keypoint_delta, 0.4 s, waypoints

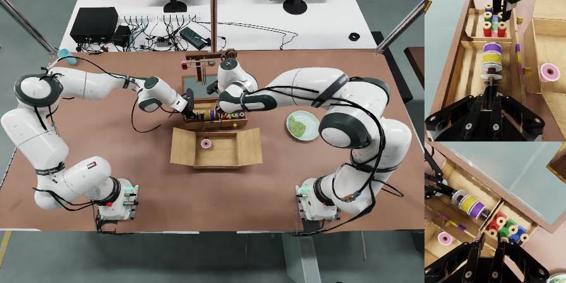R 65 912 542, 2 100 -1, 77 -1 64, 35. L -125 976 550, 45 89 2, 7 -1 -100, 18. Camera 1027, -1 93 37, 100 1 0

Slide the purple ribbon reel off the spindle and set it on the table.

R499458470448499495551499486 L499489500498500516501500481
